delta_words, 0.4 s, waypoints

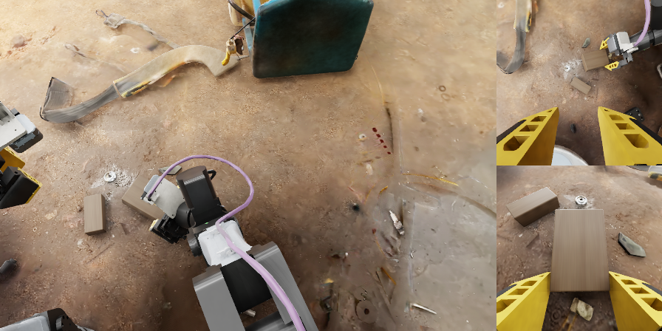R -180 719 254, -66 66 37, 47 -3 88, 69. L -361 499 233, 30 91 29, 71 -1 -70, 48. Camera 744, 0 89 45, 100 0 0

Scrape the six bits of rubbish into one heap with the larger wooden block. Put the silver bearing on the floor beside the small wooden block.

R right 53 down 15 near 30 tipnear 1 tipright 1 close 42 L right 0 open 1
